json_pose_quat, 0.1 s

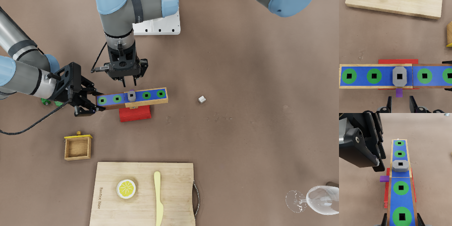R 499 -180 99, -7 64 -76, 99 11 0, 49. L 444 -81 134, 15 2 -99, 11 -99 0, 33. Camera 848 10 803, -39 5 -92, 5 100 4
{"right": {"position": [0.499, -0.180, 0.099], "rotation": [0.257, -0.628, -0.698, -0.228], "gripper": 0.049}, "left": {"position": [0.444, -0.081, 0.134], "rotation": [0.004, -0.996, -0.054, -0.078], "gripper": 0.033}}

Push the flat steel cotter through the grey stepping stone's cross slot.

{"right": {"gripper": 0.008}, "left": {"position": [0.444, -0.081, 0.145]}}
